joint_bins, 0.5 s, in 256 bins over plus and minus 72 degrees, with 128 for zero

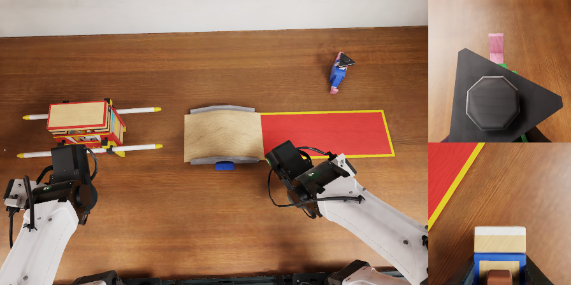R joints 28 81 40 -45 30 86, 231 -220 69, 27 -42 -87, -86 -52 -2, 31. L joints 9 71 34 -37 -43 -69, 195 402 99, 5 70 -71, 100 -9 -1, 30. Camera 66 30 793, 36 -1 -93, -3 -100 0

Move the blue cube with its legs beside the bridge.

128 130 126 133 127 128 0 128 128 128 128 128 128 0
